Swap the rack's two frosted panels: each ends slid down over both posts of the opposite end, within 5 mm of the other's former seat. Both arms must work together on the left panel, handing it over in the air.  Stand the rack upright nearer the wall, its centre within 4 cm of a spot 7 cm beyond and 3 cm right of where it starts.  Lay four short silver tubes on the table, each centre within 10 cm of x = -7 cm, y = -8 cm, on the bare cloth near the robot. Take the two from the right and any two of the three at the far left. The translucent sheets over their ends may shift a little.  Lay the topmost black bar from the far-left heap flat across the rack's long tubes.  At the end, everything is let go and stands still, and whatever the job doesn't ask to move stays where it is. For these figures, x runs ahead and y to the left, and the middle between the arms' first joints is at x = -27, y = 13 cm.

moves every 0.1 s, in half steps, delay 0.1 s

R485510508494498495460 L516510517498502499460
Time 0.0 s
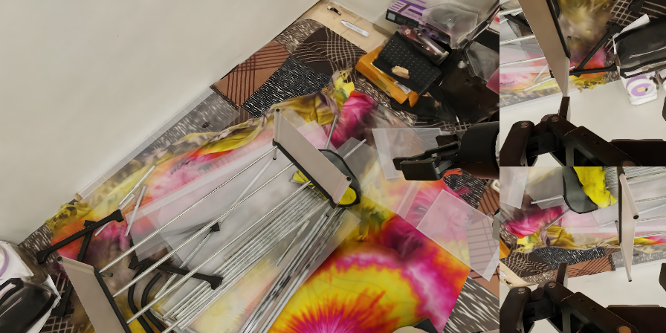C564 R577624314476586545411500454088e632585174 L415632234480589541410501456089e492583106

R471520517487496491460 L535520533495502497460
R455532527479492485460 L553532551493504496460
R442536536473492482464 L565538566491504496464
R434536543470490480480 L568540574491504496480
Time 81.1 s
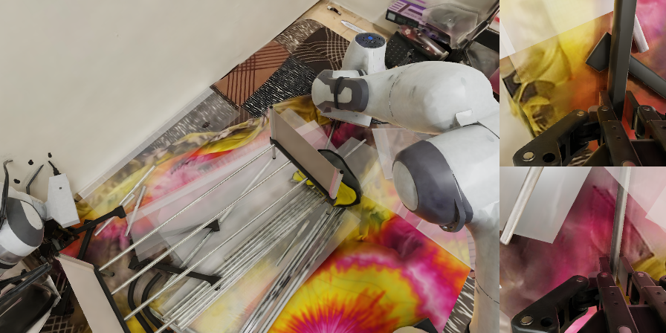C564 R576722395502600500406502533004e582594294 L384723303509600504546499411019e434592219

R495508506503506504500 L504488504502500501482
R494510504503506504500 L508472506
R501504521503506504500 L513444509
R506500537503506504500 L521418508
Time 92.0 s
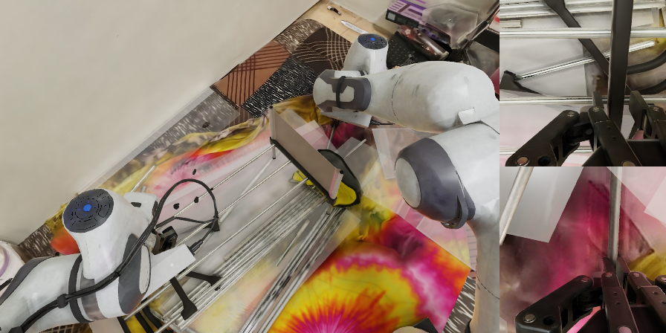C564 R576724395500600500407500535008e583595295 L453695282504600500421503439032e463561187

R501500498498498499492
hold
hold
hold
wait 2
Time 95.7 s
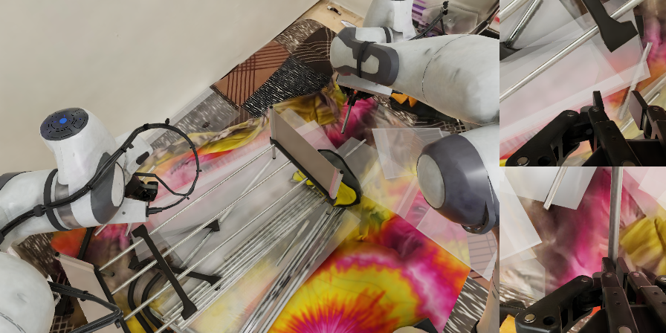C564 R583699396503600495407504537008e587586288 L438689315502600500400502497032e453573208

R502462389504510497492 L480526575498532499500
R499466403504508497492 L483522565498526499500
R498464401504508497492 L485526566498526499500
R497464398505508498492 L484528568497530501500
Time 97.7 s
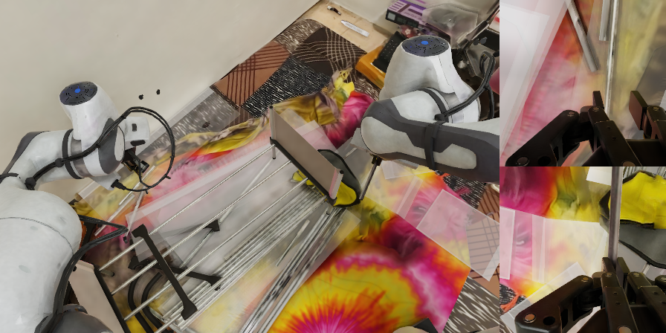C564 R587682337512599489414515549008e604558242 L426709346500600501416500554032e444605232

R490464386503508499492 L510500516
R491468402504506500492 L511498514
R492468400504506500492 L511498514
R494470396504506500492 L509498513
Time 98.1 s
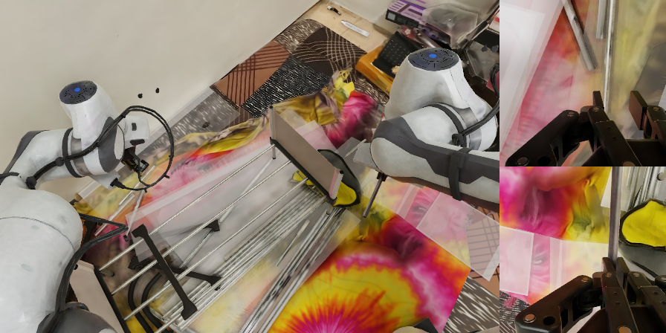C564 R586679325513598487416518551008e609557232 L425709346500600500416500554032e444606232

R494470387505506498492 L509500513
R494474405505506498492 L510500512
R490480403507506499492 L512502513
R487486402505508498492 L512502513
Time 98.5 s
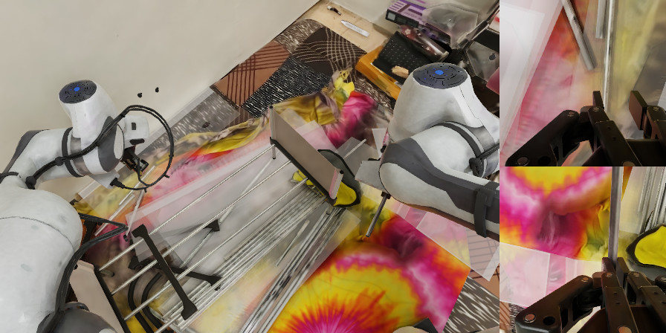C564 R586676313514598485417520552008e615558221 L425709346500600500416500554032e444606233

R484492394506508496492 L510502512
R485494410506508496492 L510500512
R475506411508508497492 L510500512
R464516411505508498492 L510500512
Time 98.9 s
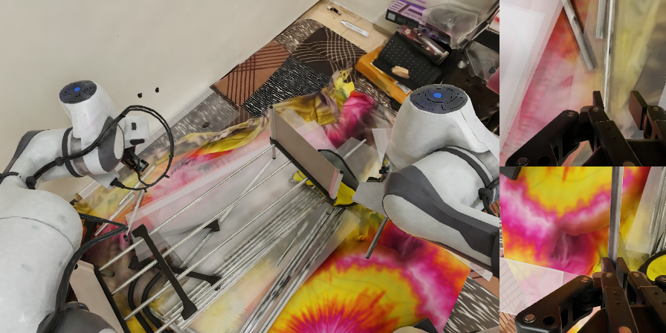C564 R584675301517597484419523555008e619560213 L425709346500600500416500554032e444607233

R454526405504510500492 L510500512
R456522418504508502492 L510500512
R449530428504508502492 L509500513
R444538434504510502492 L507502513
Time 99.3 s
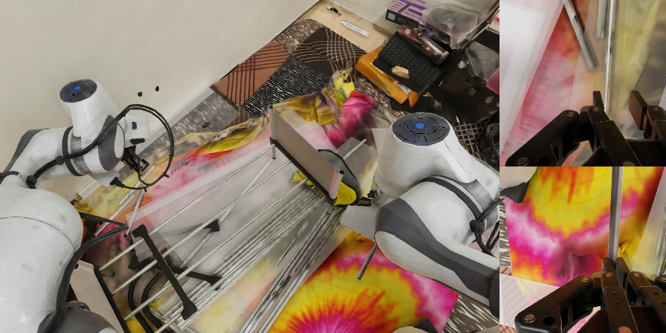C564 R579679291519597483422526556008e620561209 L426708347501600500417501555032e444607233

R434550436504510502492 L504502509
R443546449505508503492 L503502504
R440554454504508500492
R436562459503510499492
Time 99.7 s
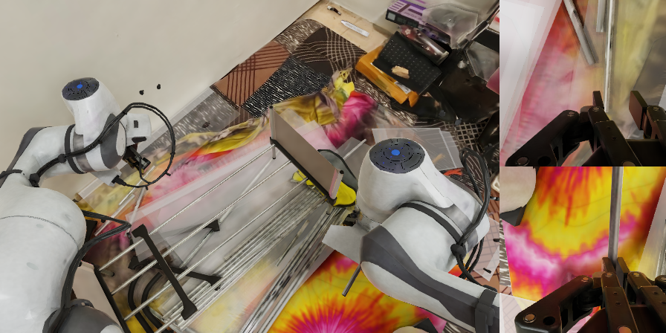C564 R572684283520597483423526559008e619561210 L427709348501600500417501556032e444609234

R427572459501510498492
R437566466500508500492
R437568466498508499492
R435570465498510499492
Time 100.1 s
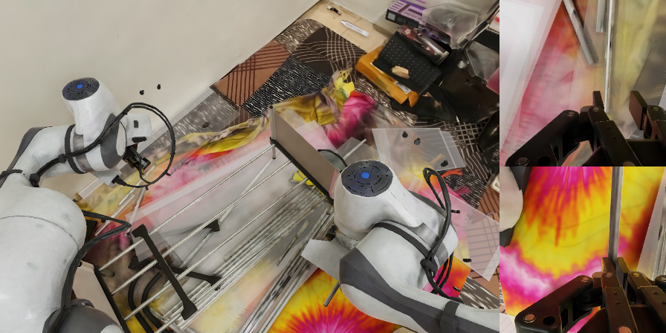C564 R564693278521596482425527560008e614559217 L427709348501600500417501556032e444609234

R429572462499510497492
R437560469499510497492
R441566470499508497492
R442574473498510499492
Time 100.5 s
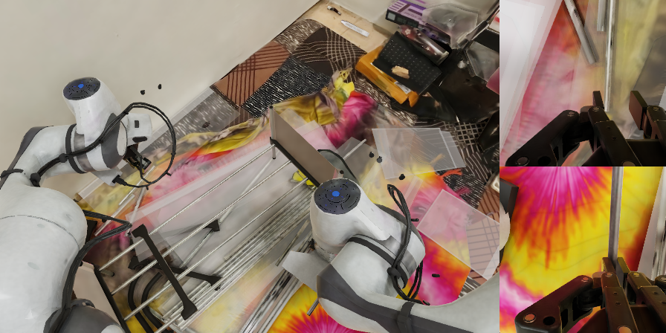C564 R556701274522596481427530562008e605557226 L427709348501600500417501556032e444609234

R445578475500510500492
R454570477500508500492
R466564483500506500492
R475556487501506503492
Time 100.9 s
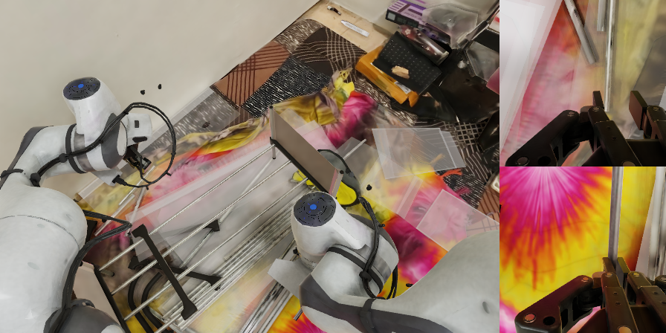C564 R551711271523595480428531562008e595558235 L427709348501600500417501556032e444609234

R481550493501506503492
R484542492501506503492
R486534493503506504492
R487528494503506504492
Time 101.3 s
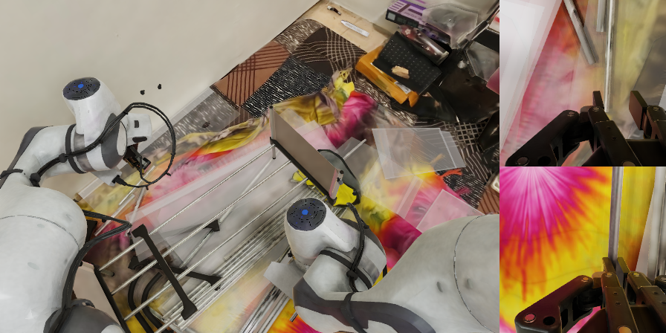C564 R550717271523595479429532562008e589559240 L427709348501600500417501556032e444609234

R487524494503506504492
R490524493503506504492
R489520495503506504492
R490520493503506504492
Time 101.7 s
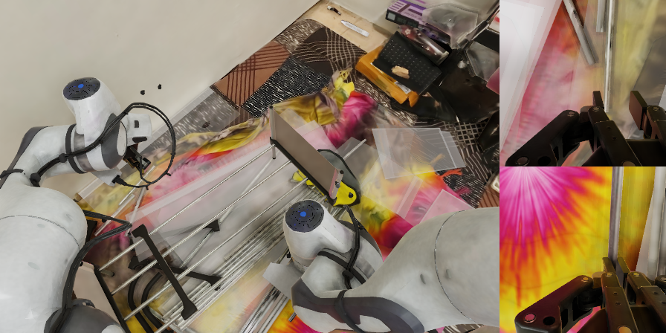C564 R550720271523595478429532562008e586560243 L427709348501600499417501556032e444609234

R489520495503506504492
R489516495503506504492
R491512496504506502492
R491508496505506503492
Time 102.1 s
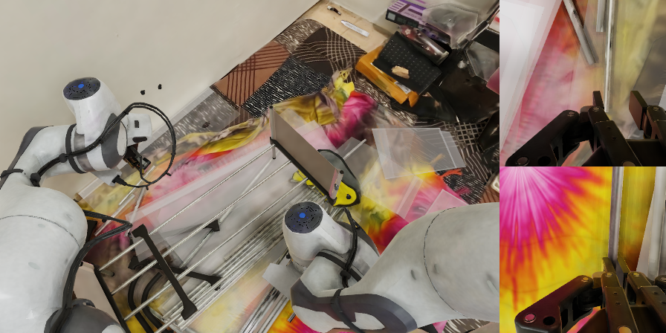C564 R550721271523595478429532562008e585561244 L427709348500600499417501556032e444609234

R491506496504506504492
R491504496504504504492
R494504495504504504492
R494504495503504504492
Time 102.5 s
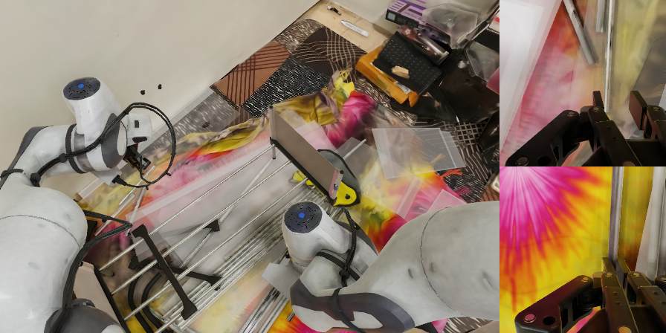C564 R549722271523595478429532563008e584561245 L427709348500600499417501556032e444609234

R495504493503504504492
R495504493503504504492
R495504493503504504492
R495504493503504504492
R495504493503504504492
R495504493504504502492
R497504492
R500502491
R500502491
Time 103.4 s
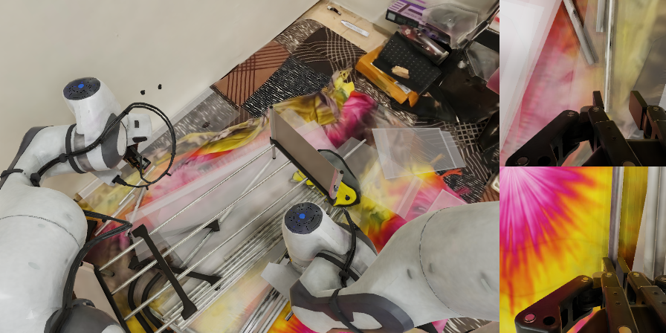C564 R549722271522595479430531564008e584561245 L427709348500600499417501556032e444609234

R501502494
R501502494
R501500494
R501500494
R501500494
R501500494
R501500494
R501500494
R502500496
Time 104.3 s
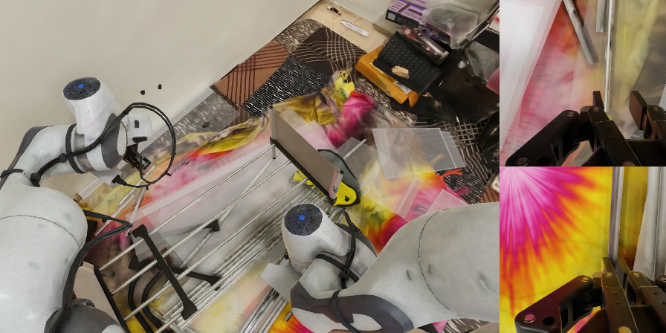C564 R549722271522595479430530564008e584561245 L427709348500600499417501556032e444609234

hold
hold
hold
hold
R500496500500500500514 L500524500
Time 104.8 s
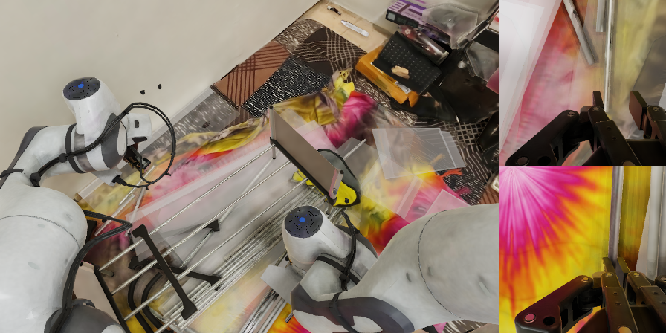C564 R549722270522595479430530565008e584561245 L427709348500600500417501556032e444609234

R500496500500500500508 L499548502
R500496500500500500508 L499566502
L500580504
R502470501 L500574509
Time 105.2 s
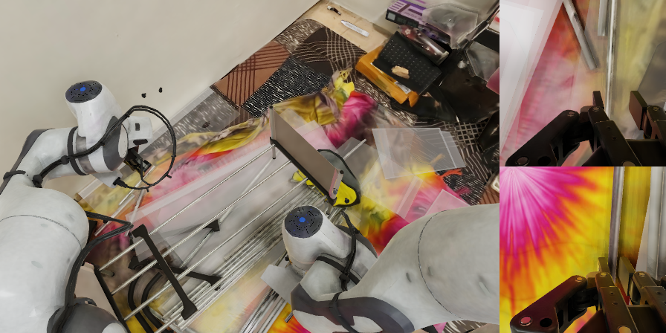C564 R549722270522595479430530565016e585561244 L426714347501600498417502556032e444611234

R502446501 L501564512
R507416508501496503500 L500544513
R513394513501492503500 L499528515
R520380519502488505500 L499520515
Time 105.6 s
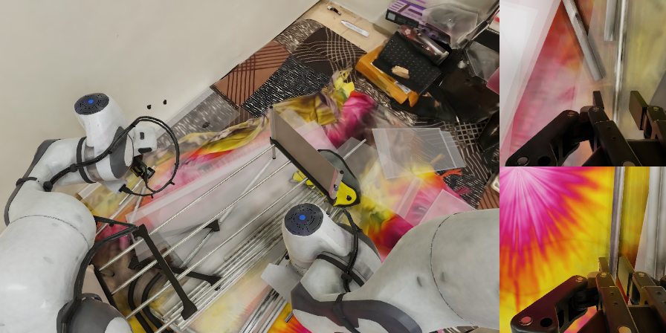C564 R549717271522595480430530564016e589559240 L427721346501600498417502556032e444614235

R521402515500488504500 L496514516
R537412525501482507500 L496516516
R550420534501476507500 L496518516
R563420545500470509500 L497522514
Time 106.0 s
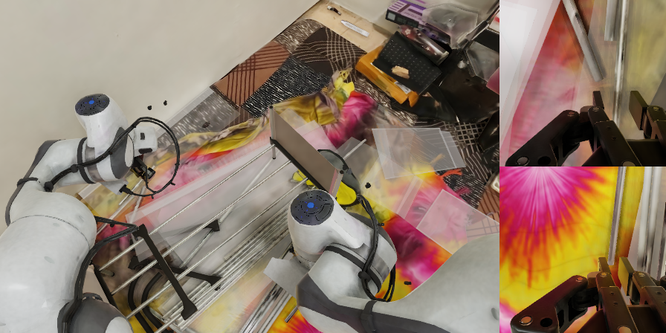C564 R550704274521596482424528559016e601557230 L427721346501600498417502556032e444614236

R557432542500474504500 L499522515
R560430546502474505500 L499520515
R562428547502470505500 L499518515
R566422551504466506500 L496516516
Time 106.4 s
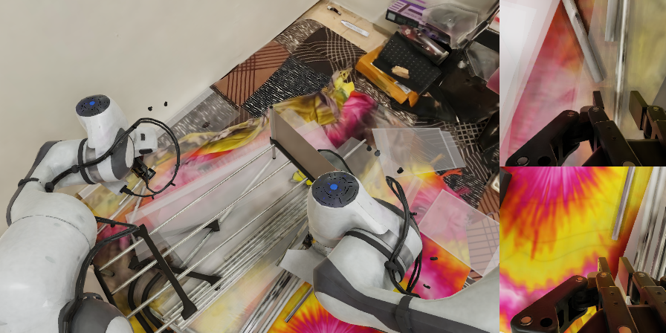C564 R556695280519597484417525550016e609557223 L427722346501600498417502556032e444615236

R559432543502472505500 L496514516
R561428544504472506500 L497514514504498502468
R562426547504470506500 L498512513504498502468
R566420551504466506500 L499510511504498502469
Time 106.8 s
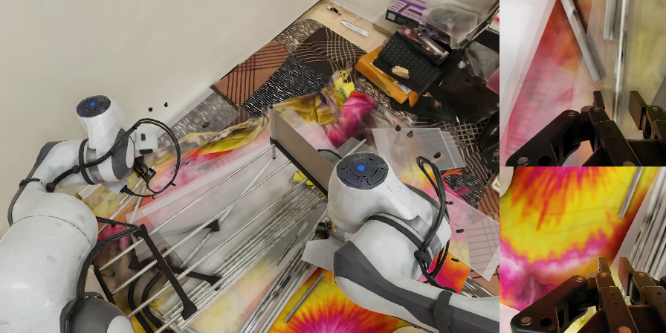C564 R562687286517598487410521538016e617559216 L427722347501600499417502556014e444615236

R558430545503472504500 L499510511502498501486
R559426547503472504500 L498510508502498501493
R560422550503470504500 L498510508502498501493
R566416555502468505500 L498510508502498501493
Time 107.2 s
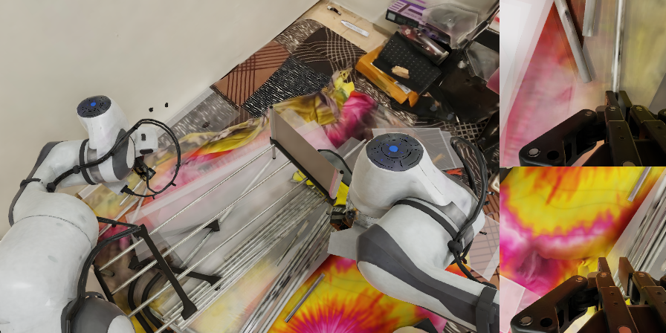C564 R568679291515598490405517525016e623561210 L427722347501600499417501556007e444615236

R559426547503474504500 L498510508
R561424548503472504500 L498510508
R563422547503470504500 L498510508
R568416552503468504500 L499510506
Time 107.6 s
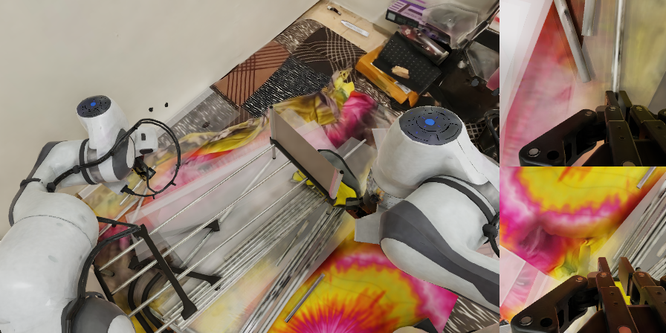C564 R574670298512599493402512512016e627563207 L427722347501600499417501555007e444616236

R561428544501474503500 L500510504
R564426546501474503500 L499500502
R566424547502470501500 L499490502
R572418552504468502500 L499480502
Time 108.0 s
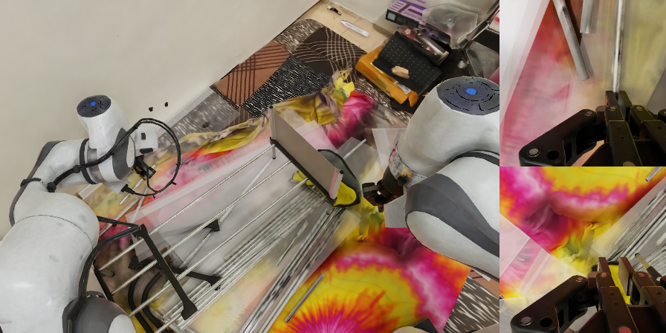C564 R579662304509599495400509499016e630565205 L427722348501600500417501555007e444616236

R563428543504474502500 L500478500
R575412551503468504500 L501450498
R588398562502460505500 L503424495
R589394564502458505500 L503418490
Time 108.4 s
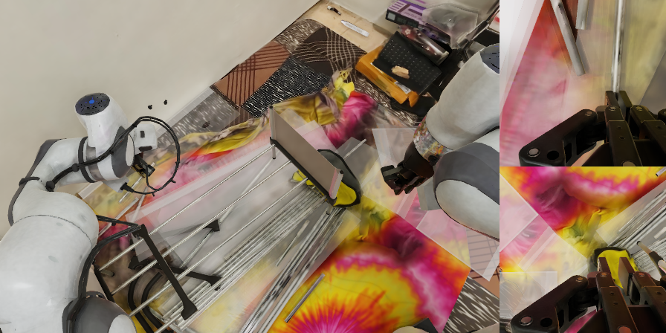C564 R586652312505600498402505483016e632566205 L426719350500600501416499555007e444615236

R581404556502464505500 L504424487
R567422545501472503500 L506440483
R553440533500476500500 L509456482
R545450527499480497500 L512468481
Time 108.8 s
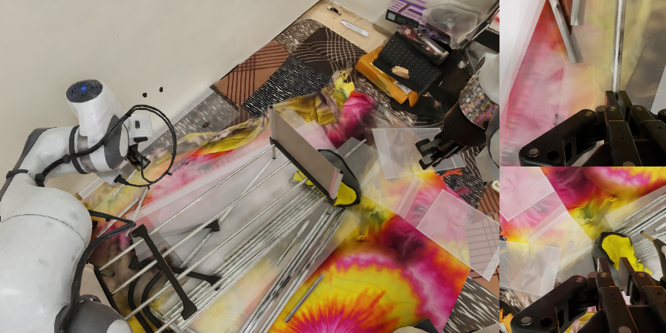C564 R595640319500600500405499468016e634566206 L425710350499600502416498555007e445612235

R536464518500486496500 L512478481
R536468518498488495500 L512482481
R535472515499488493500e494494513 L512484481
R537472516498490495500 L512484481
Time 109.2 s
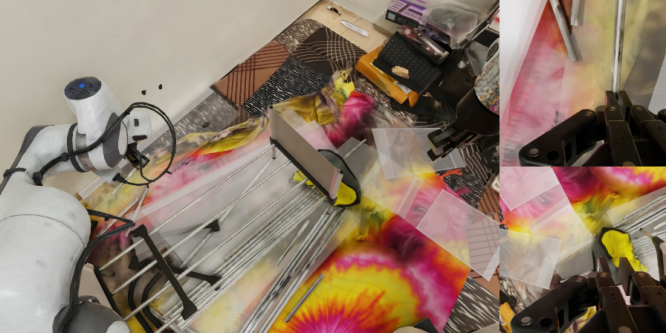C564 R596637321498600500407498463016e635566207 L425709350499600501417498555007e445611235

R538472519498490495500 L511486483
R538474519498490495500 L509488487
R538474519496490494500 L506494487
R536476518496492494500 L505500489
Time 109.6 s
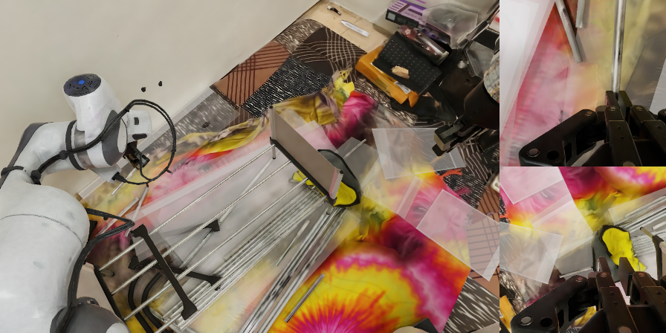C564 R598635322497600501409498459016e635566207 L426707349499600500417499555007e445609234

R531480513496494494500 L504502491
R527484513497496492500 L504504493
R526488511496496491500 L504502493
R524490510496496491500 L504502493
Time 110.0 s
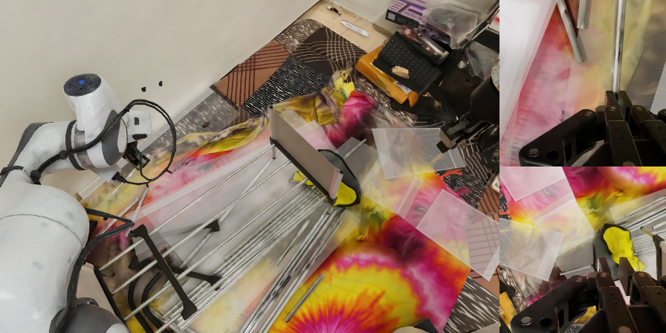C564 R598634323497600501409498458016e635567207 L426707349499600500417499555007e445609234

R524490510496496491500 L504502493
R526490511496498491500 L504502493
R526490511496498491500 L504502493
R526490511497498492500 L504502493
R526488511497498492500 L503500495
R526488511497498492500
R526488511497498492500
R526488511497498492500
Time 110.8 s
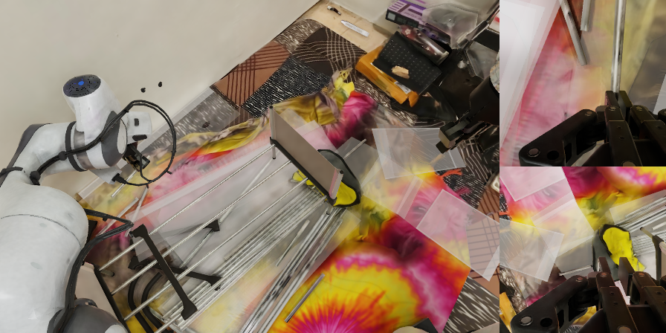C564 R598633323497600501409498458016e635566207 L426707348500600499417500555007e445608234

R526488511497498492500
R523490512496498494500
R516494508496498494500
R508500506
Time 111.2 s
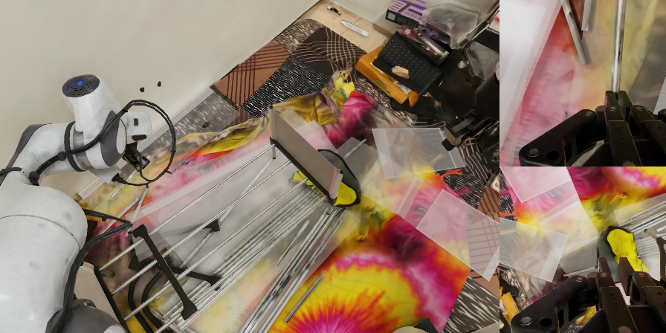C564 R601632324499600500410499457016e635566208 L427707348500600499416501555007e445608234

R503502504
hold
hold
hold
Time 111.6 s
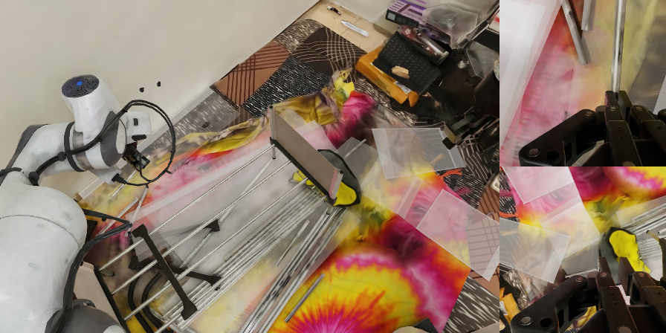C564 R601632324500600500410500457016e634565209 L427707348500600500416501555007e445608234

hold
hold
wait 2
L515486487
L531470478
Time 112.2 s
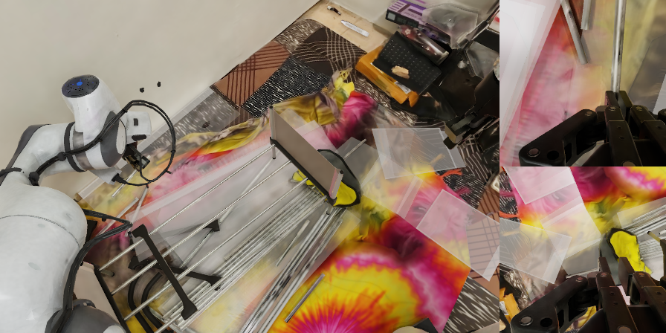C564 R602632324501600500410501457016e634565209 L427707348500600500416500555007e445606233

L560440456500504500493
L580416439
L595400422
L600396412498502504493
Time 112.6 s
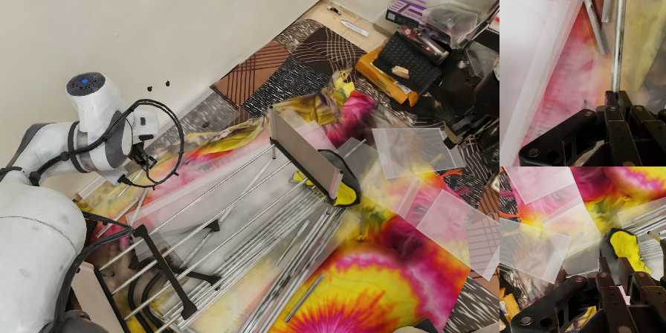C564 R602632324501600500410501457016e634565209 L437698343502600501418501557007e448597228

L590412413
L581432420
L571448430
L549468451499498502493
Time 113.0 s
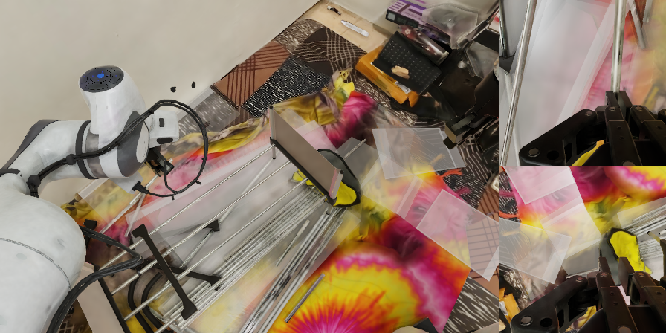C564 R602632324501600500410500457016e634565209 L451685332501600500419501559007e453582219

L549474455
L555474458502500501493
L565470454
L555472462
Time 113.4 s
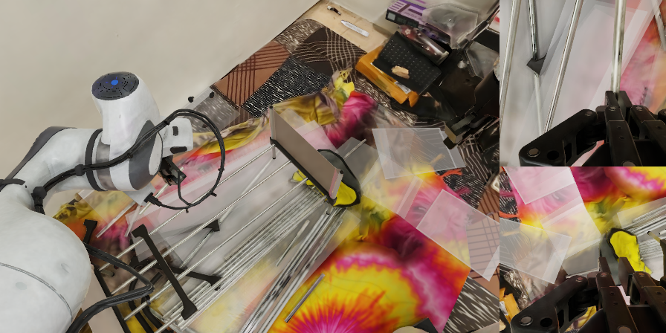C564 R602632324501600500410500457016e634565209 L460682325502600499420502560007e456576212

L558472460
L562474457501498503493
L571476453
L558480464502500501493
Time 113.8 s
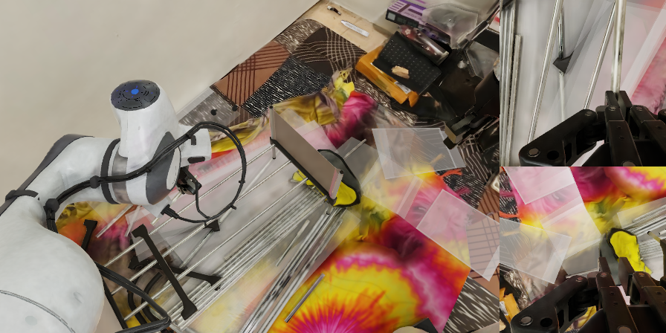C564 R602632324501600500410500457016e634565209 L469679318501600498420502560007e460571207

L559482462
L563484460
L570486454504498502493
L558486464
